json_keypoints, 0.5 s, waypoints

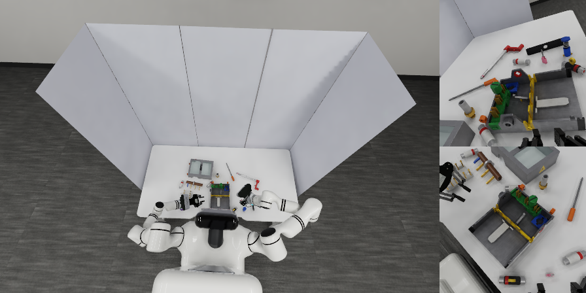R 276 -164 200, 26 24 -93, 75 -66 4, 37. L 289 119 87, 37 -75 -55, -92 -23 -31, 24. Camera -82 -11 1504, 50 2 -87, 6 -100 1
{"right": {"points": [245.2, -193.6, 311.6, 254.9, -145.3, 198.5, 298.1, -183.1, 200.6]}, "left": {"points": [244.9, 208.8, 152.8, 268.8, 114.0, 79.9, 309.4, 124.0, 93.4]}}

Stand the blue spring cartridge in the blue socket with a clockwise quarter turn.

{"right": {"points": [207.1, -276.2, 220.4, 199.3, -226.6, 107.6, 251.5, -251.8, 107.8]}, "left": {"points": [245.0, 208.7, 153.0, 269.4, 114.0, 80.3, 309.2, 123.8, 93.6]}}
